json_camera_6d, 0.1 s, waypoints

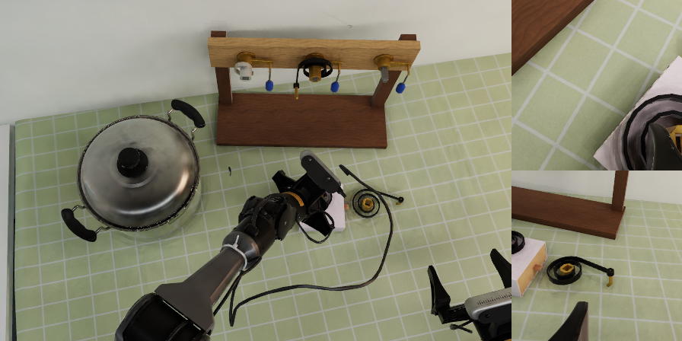R 347 158 829, -20 -75 63, 97 -25 1, 100. L 119 50 968, 46 -10 88, 65 72 -26, 20. Camera 987, 0 -34 -94
{"right": {"position": [0.347, 0.158, 0.829], "rotation": [-0.156, -0.615, -0.773, 0.968, -0.252, 0.005], "gripper": 0.100}, "left": {"position": [0.119, 0.050, 0.968], "rotation": [0.605, -0.690, -0.398, 0.649, 0.716, -0.257], "gripper": 0.020}}

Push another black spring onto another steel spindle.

{"right": {"position": [0.347, 0.158, 0.829], "rotation": [-0.156, -0.614, -0.773, 0.968, -0.252, 0.005], "gripper": 0.100}, "left": {"position": [0.120, 0.042, 0.948], "rotation": [0.606, -0.685, -0.404, 0.647, 0.720, -0.250], "gripper": 0.000}}
